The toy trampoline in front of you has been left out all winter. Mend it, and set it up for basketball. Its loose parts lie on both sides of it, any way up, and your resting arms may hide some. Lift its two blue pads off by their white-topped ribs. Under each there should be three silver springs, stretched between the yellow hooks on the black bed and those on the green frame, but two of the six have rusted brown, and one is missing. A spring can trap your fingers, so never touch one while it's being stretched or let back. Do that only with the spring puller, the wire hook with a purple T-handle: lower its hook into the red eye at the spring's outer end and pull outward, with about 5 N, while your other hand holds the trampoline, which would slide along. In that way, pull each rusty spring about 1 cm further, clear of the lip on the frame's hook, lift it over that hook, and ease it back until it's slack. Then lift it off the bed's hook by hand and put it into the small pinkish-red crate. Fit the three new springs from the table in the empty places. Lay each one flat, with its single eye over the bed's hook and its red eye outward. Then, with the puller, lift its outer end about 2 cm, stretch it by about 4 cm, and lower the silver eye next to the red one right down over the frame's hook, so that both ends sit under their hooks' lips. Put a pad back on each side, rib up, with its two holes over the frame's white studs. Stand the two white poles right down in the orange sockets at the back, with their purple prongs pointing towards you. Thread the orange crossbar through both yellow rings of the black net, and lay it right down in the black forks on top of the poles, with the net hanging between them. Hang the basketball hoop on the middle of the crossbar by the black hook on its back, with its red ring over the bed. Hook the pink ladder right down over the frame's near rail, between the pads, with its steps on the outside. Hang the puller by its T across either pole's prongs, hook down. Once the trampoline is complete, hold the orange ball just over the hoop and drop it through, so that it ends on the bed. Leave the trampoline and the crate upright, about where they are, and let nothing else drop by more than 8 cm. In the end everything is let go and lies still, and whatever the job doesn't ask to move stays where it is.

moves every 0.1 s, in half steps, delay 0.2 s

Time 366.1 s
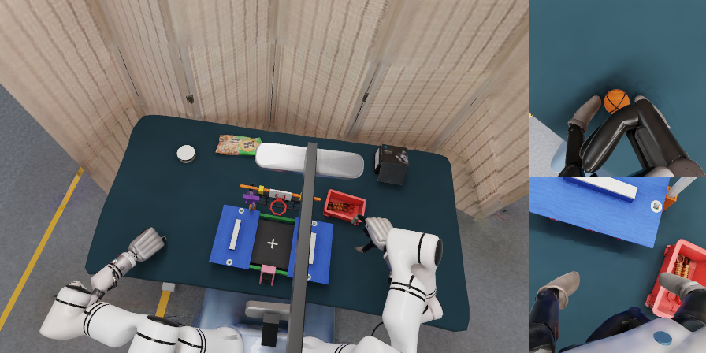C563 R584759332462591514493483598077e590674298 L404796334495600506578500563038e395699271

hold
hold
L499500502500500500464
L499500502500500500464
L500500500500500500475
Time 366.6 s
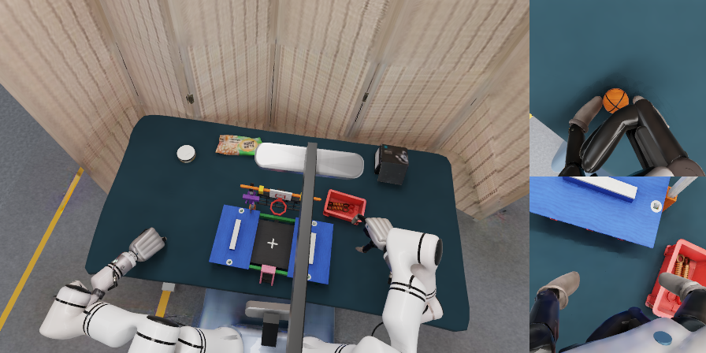C563 R584759332462591514493483598077e590674298 L404796334495600506578500563030e395699272

L500500500500500500475
L500500500501500498475
L500500500
hold
L501484498
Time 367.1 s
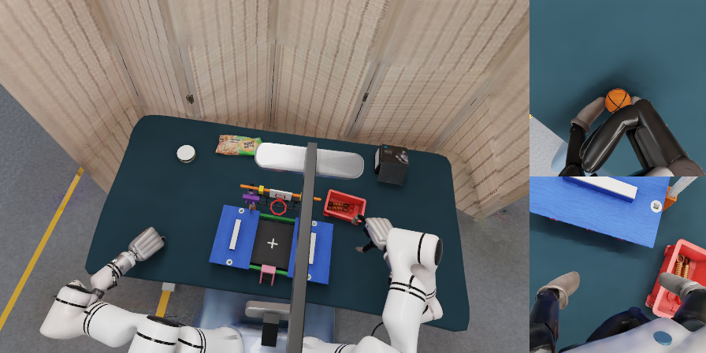C563 R584759332462591514493483598077e590674298 L403796334495600507578500563030e394697272

L501466498
L495454502
L493454505
L494472506
L496488507
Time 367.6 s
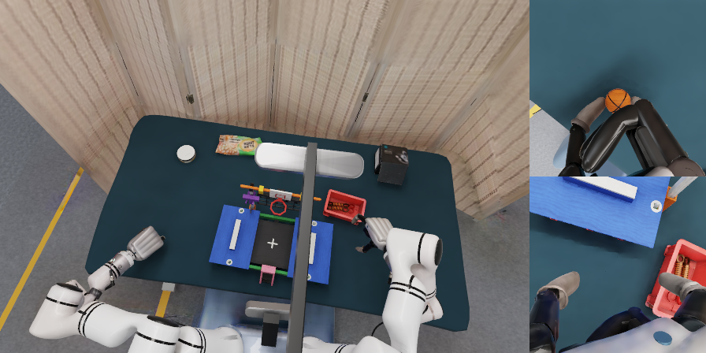C563 R584759332462591514493483598077e590674298 L404788333495600506578500563030e393693272

L498498503
L498498503
L498498503
L498498503
L498498503
hold
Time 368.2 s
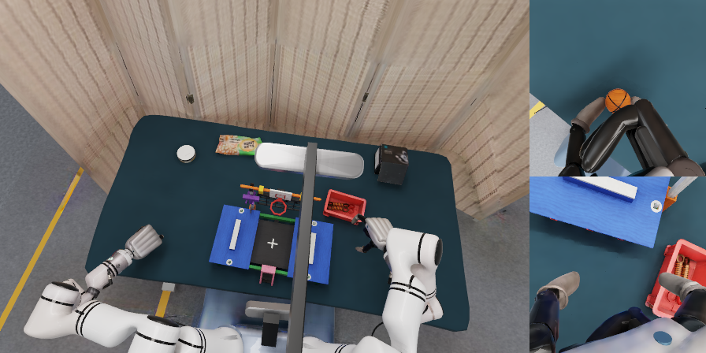C563 R584759332462591514493483598077e590674298 L403787334495600507578500563030e392689272

hold
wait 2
L523488504499504502490
L546476508499508502490
L559468510500510500490
L559468510500512500490
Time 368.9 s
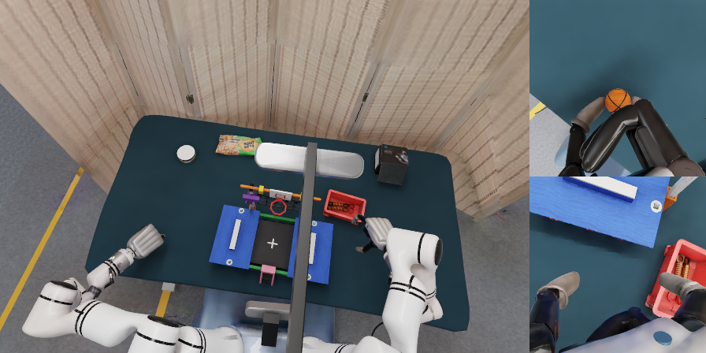C563 R584759332462591514493483598077e590674298 L409785335495600507580500561030e392687273

L559468510500512500490
L559468510500512500490
L560468508499512502490
L560466511499512502490
L562466512500512500490
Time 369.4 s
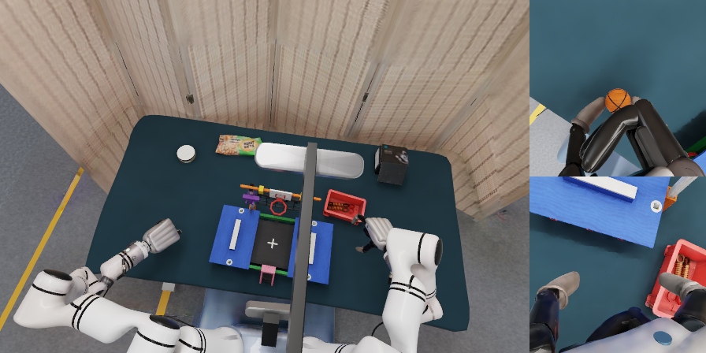C563 R584759332462591514493483598077e590674298 L426776337496600507586500551030e393677278

L562466512502512501490
L561468509500512500490
L561468509500514500490
L563468510499514502490
L563466510501512503490e521468528
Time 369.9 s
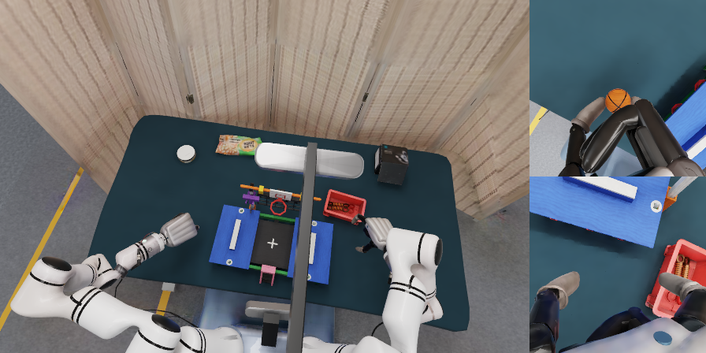C563 R584759332462591514493483598077e590674298 L440769340497600508591499542030e395670282

L562466512502512501490
L562468508500512500490
L561468509499514502490
L563466510500514500490
L562466512502514501490
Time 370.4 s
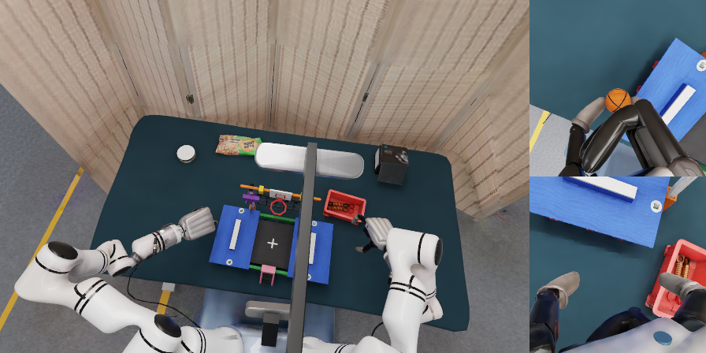C563 R584759332462591514493483598077e590674298 L459760343498600508595500531030e401663288

L564468509500512500490
L565466511500512500490
L566466510499514502490
L563466510501514503490
L563466510503514502490
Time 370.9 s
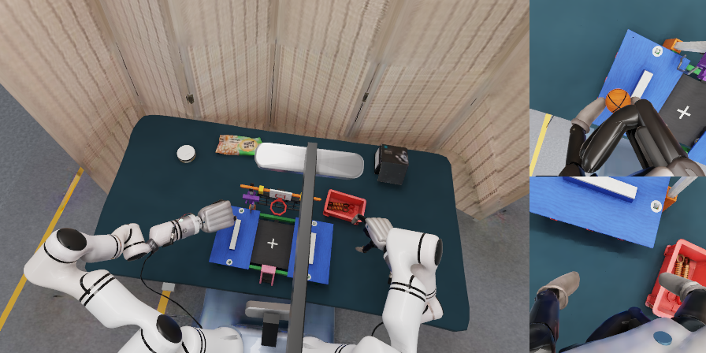C563 R584759332462591514493483598077e590674298 L475752345499600508598500520030e407657294

L563468510502514501490
L564468509500514500490
L564466513502514501490
L564466513503514502490
L565468511503514502490
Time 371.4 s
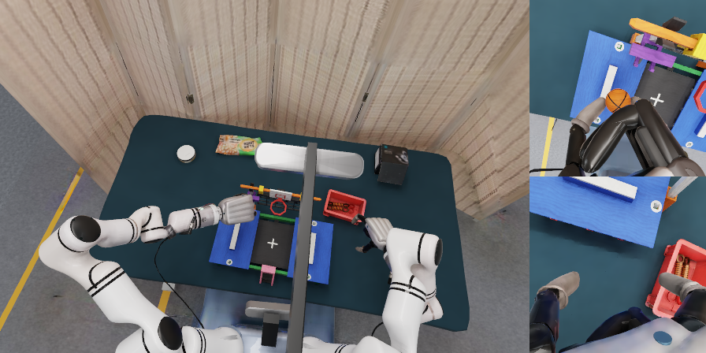C563 R584759332462591514493483598077e590674298 L490744347500600507599499510030e415653298

L566468510502514501490
L565468511502514501490
L563470510503514502490
L561476509503514502490
L555482508502512501490
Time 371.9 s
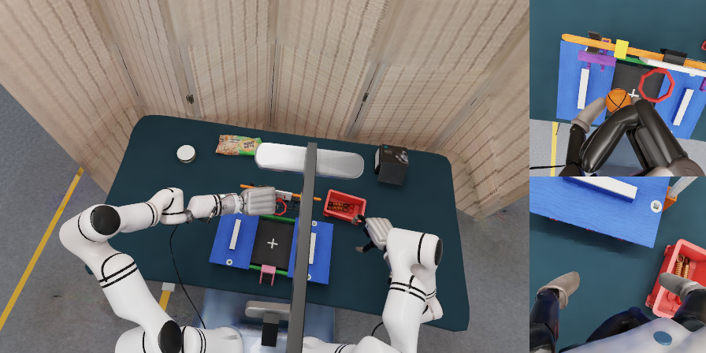C563 R584759332462591514493483598077e590674298 L508735351501600508600499498030e426649303

L546486508502510501490
L529492502502508501490e531492506
L518510501e523502508
L514520503499504502490
L513522501
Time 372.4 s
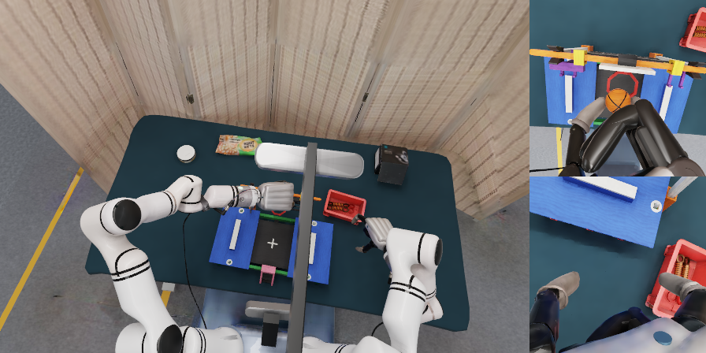C563 R584759332462591514493483598077e590674298 L517733352501600509600499492030e434648306

L508514502
L503514499
L499514502
L497516501
L496516502
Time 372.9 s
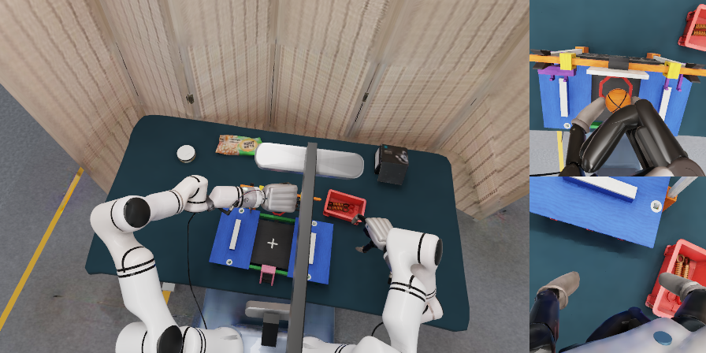C563 R584759332462591514493483598077e590674298 L519737352501600508599500490030e436650308

L497516501
L497514501
L499508502
hold
hold
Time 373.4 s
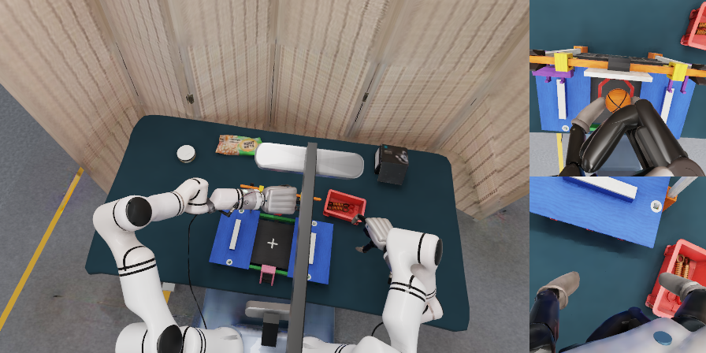C563 R584759332462591514493483598077e590674298 L519740352501600508600500490030e436653309

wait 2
L497508501
L497516501502500501490
L496514500502500501514
L498504499500500500510
L499496497498500499522
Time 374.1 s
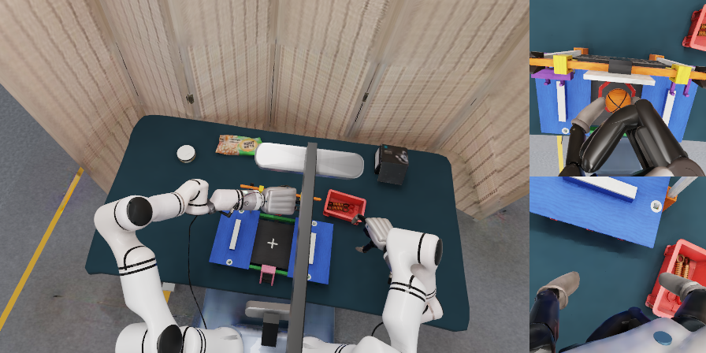C563 R584759332462591514493483598077e590674298 L518742352501600509600500490030e436654310

L499494497500500500515
L499484497502502501509
L498476495
L499464493
L499460490
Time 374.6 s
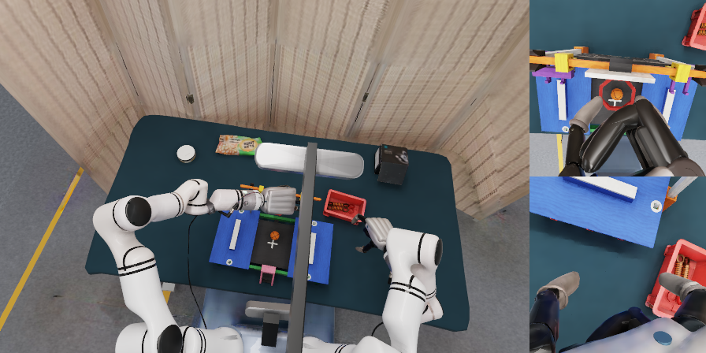C563 R584759332462591514493483598077e590674298 L519739352501600509599500490041e436652309

L497464494
L496470495
L480468491500500500535
L466460490500500500535
L440456492502500501518
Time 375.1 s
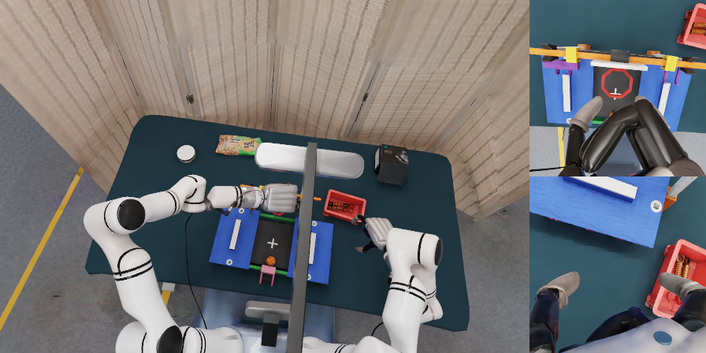C563 R584759332462591514493483598077e590674298 L518730349501600508599500490057e434645304

L424452492502500501506
L423464493
L436476499
L449486497
L459488500
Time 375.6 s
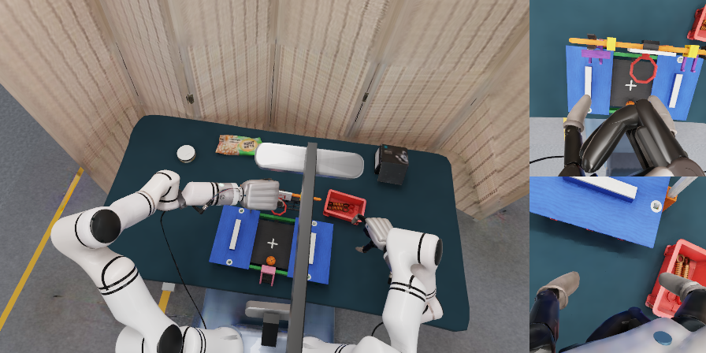C563 R584759332462591514493483598077e590674298 L501720347501600508599500490073e427637296

L470492499
L475494500
L478496499
L478496502
L481496501
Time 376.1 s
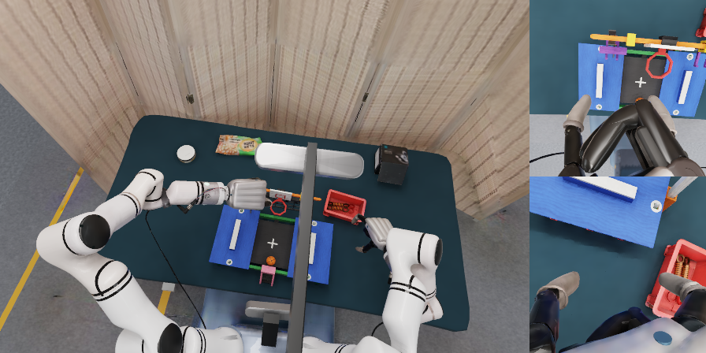C563 R584759332462591514493483598077e590674298 L495718347501600509599500490073e425635293

L482496499
L482498499
L484496500
L486498501
L491498500
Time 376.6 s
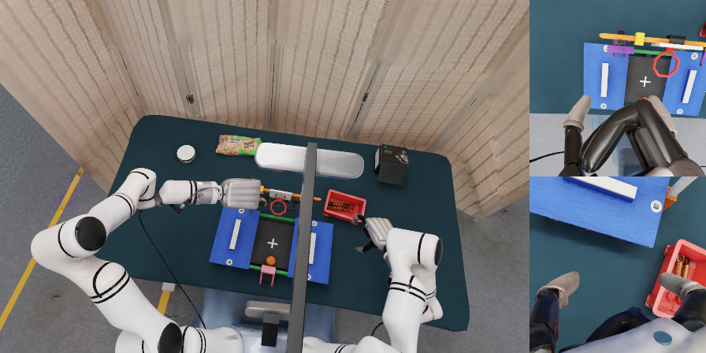C563 R584759332462591514493483598077e590674298 L492717347501600509599500490073e424635291

L494500499
hold
hold
hold
hold
hold
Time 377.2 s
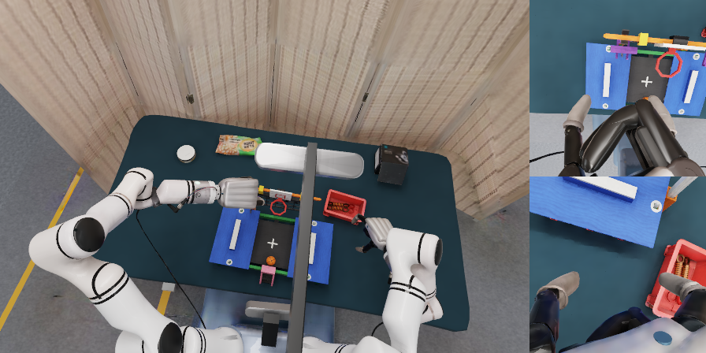C563 R584759332462591514493483598077e590674298 L491717347501600509600500490073e424635291

hold
hold
hold
hold
hold
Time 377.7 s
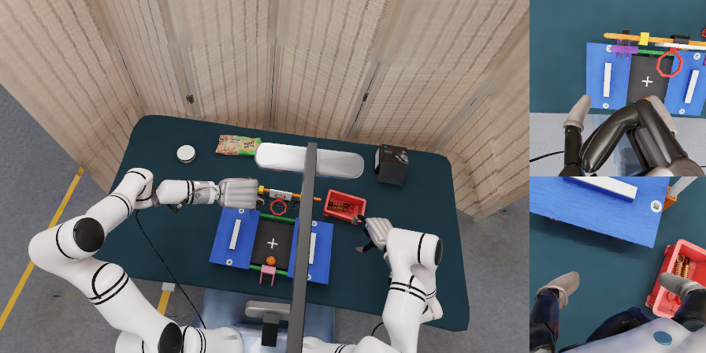C563 R584759332462591514493483598077e590674298 L491717347501600509600500490073e423634291

hold
hold
hold
hold
hold
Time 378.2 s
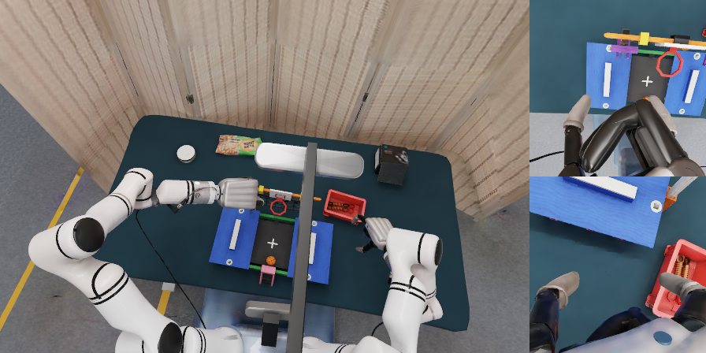C563 R584759332462591514493483598077e590674298 L491717347501600509600500490073e423634291

hold
hold
hold
hold
hold
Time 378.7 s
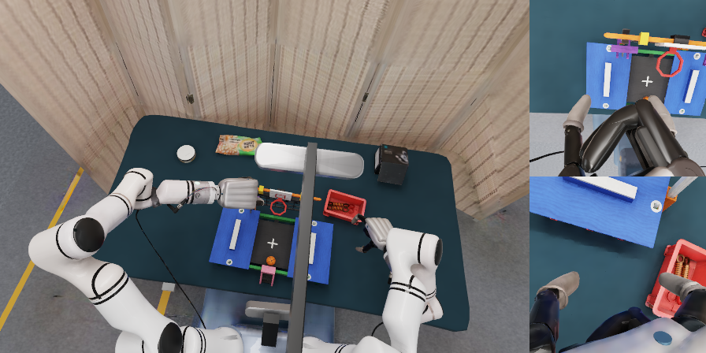C563 R584759332462591514493483598077e590674298 L491717347501600509600500490073e423634291

done
